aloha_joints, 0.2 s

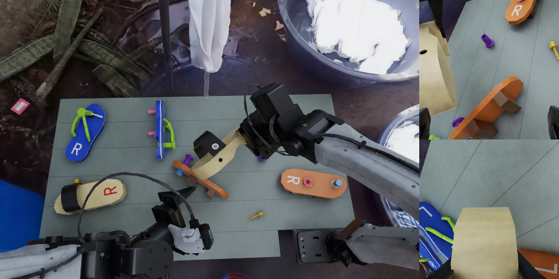R joints 36 89 55 -30 -8 87, 276 -107 233, 27 36 -89, -70 -56 -44, 34. L joints -88 72 22 15 -30 15, 96 17 249, 52 -69 -50, -83 -28 -49, 95. Camera 55 3 883, 31 -3 -95, -3 -100 2
[-1.531, 1.259, 0.384, 0.262, -0.521, 0.260, 0.97, 0.629, 1.560, 0.957, -0.518, -0.135, 1.522, 0.34]

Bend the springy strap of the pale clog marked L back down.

[-1.430, 1.266, 0.279, 0.434, -0.517, 0.331, 0.98, 0.629, 1.560, 0.957, -0.519, -0.135, 1.522, 0.00]
